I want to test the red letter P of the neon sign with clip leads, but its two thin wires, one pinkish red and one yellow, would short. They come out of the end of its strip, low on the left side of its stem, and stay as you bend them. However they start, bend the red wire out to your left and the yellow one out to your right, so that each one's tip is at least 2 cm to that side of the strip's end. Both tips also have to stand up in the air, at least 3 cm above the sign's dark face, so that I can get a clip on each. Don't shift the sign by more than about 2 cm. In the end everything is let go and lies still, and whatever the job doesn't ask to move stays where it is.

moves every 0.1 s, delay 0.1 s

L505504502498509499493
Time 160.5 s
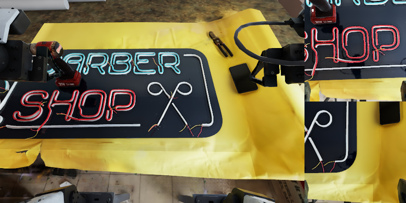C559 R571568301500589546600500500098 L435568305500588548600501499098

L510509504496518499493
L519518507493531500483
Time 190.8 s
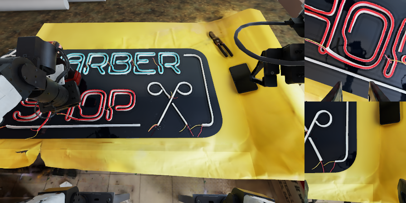C559 R571568301500589546600500500098 L435609309487593534593500536030

L500501499
hold
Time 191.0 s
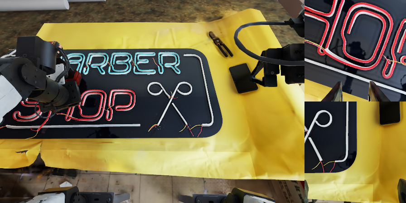C559 R571568301500589546600500500098 L435609309487593534593499536030

hold
hold
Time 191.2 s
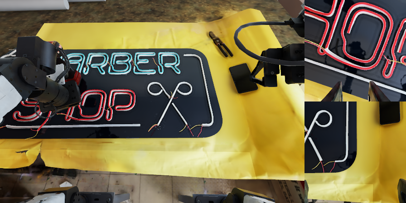C559 R571568301500589546600500500098 L435609309487593534593499536030

hold
hold
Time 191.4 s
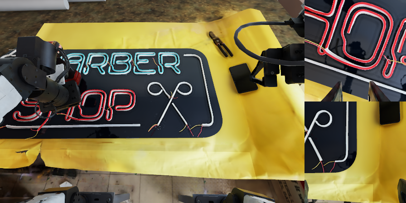C559 R571568301500589546600500500098 L435609309487593534593499536030

hold
hold
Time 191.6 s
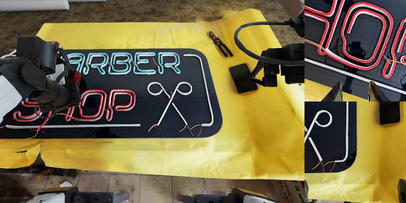C559 R571568301500589546600500500098 L435609309487593534593499536030

hold
hold
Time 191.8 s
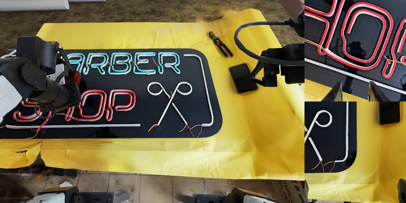C559 R571568301500589546600500500098 L435609309487593534593499536030

hold
hold
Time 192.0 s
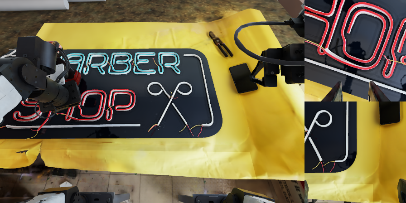C559 R571568301500589546600500500098 L435609309487593534593499536030

hold
hold
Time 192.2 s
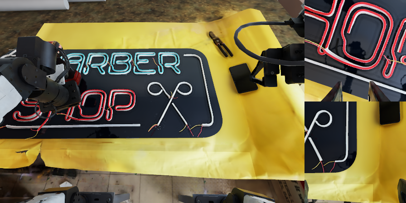C559 R571568301500589546600500500098 L435609309487593534593499536030

done
